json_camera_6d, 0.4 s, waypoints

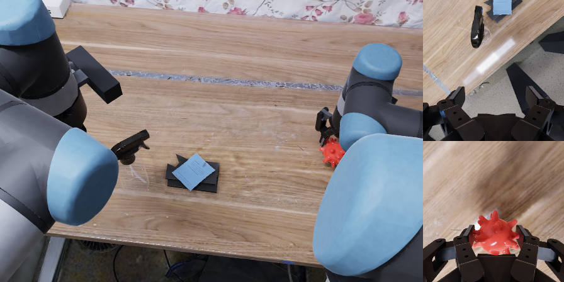R 285 20 959, 0 54 84, 69 61 -39, 57. L -209 22 670, -1 52 85, 68 63 -38, 85. Camera 877, 0 -54 -84
{"right": {"position": [0.285, 0.020, 0.959], "rotation": [0.721, -0.582, 0.376, 0.693, 0.605, -0.392], "gripper": 0.057}, "left": {"position": [-0.209, 0.022, 0.670], "rotation": [0.732, -0.575, 0.365, 0.681, 0.628, -0.376], "gripper": 0.085}}

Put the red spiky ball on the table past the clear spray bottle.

{"right": {"position": [0.237, -0.021, 0.979], "rotation": [0.646, -0.639, 0.417, 0.763, 0.544, -0.348], "gripper": 0.018}, "left": {"position": [-0.209, 0.022, 0.670], "rotation": [0.732, -0.575, 0.365, 0.681, 0.628, -0.376], "gripper": 0.085}}
